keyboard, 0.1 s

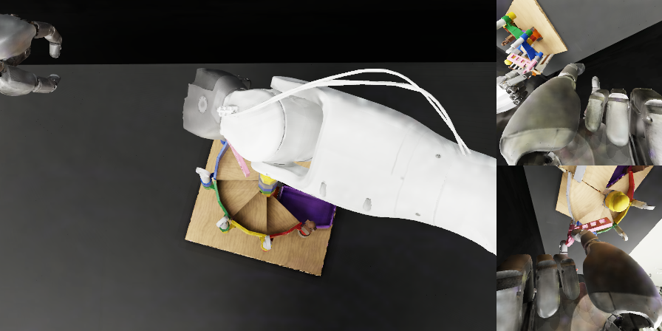R -36 791 228, 16 96 21, 79 1 -61, 19, tips -47 -81 194, -44 -108 195, -26 -77 96, -8 -80 90, 10 -86 79. L -292 779 312, 26 97 3, -10 0 100, 29, tips -47 77 194, -46 113 194, -25 79 99, -6 81 93, 14 87 84. Camera 1030, 0 98 20, 100 0 0

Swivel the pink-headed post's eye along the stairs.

R> e2 x19 L> z2
